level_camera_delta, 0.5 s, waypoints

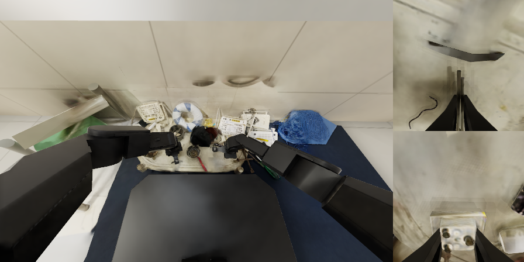R 204 712 236, 7 100 -2, 5 2 100, 33. L -146 724 250, -1 100 -5, -95 -3 -32, 7. Base. Camera 749, 0 86 51, 100 0 0

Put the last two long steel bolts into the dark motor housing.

R416456498504545501467 L512457525480442485493 B500500500
